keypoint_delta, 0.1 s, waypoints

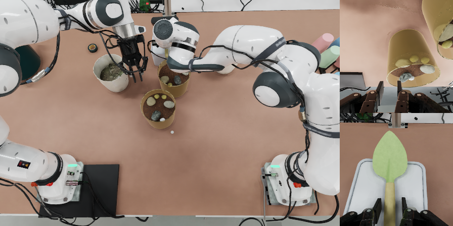R -43 874 718, 0 85 53, 100 -2 3, 38. L -166 789 462, 18 74 -65, 98 -8 17, 27. Camera 1016, -3 94 35, 100 3 0

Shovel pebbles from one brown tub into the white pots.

R500501502499500499490502500 L499500499497500501506500502
